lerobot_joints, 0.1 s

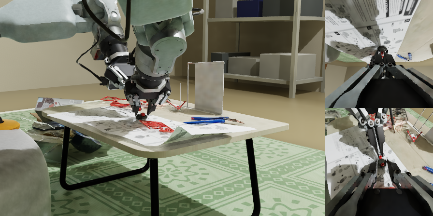R joints -26 38 -41 99 36 -17 -19, 415 -30 20, 28 70 -66, 93 -37 1, 24. L joints 42 -73 -8 -88 -154 -18 -82, 414 -13 29, -3 -69 -72, 100 -5 0, 6. Camera -53 -805 198, 55 82 -18, 83 -56 0
{"right_j1.pos": -25.8, "right_j2.pos": 37.9, "right_j3.pos": -41.1, "right_j4.pos": 99.3, "right_j5.pos": 36.5, "right_j6.pos": -17.1, "right_j7.pos": -18.7, "right_grip.pos": 26, "left_j1.pos": 42.3, "left_j2.pos": -73.1, "left_j3.pos": -8.1, "left_j4.pos": -87.9, "left_j5.pos": -154.1, "left_j6.pos": -17.5, "left_j7.pos": -82.2, "left_grip.pos": 6}

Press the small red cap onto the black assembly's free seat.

{"right_j1.pos": -25.9, "right_j2.pos": 37.9, "right_j3.pos": -41.3, "right_j4.pos": 99.3, "right_j5.pos": 36.5, "right_j6.pos": -17.5, "right_j7.pos": -18.8, "right_grip.pos": 0, "left_j1.pos": 42.1, "left_j2.pos": -72.3, "left_j3.pos": -6.6, "left_j4.pos": -87.2, "left_j5.pos": -155.5, "left_j6.pos": -17.4, "left_j7.pos": -80.4, "left_grip.pos": 0}
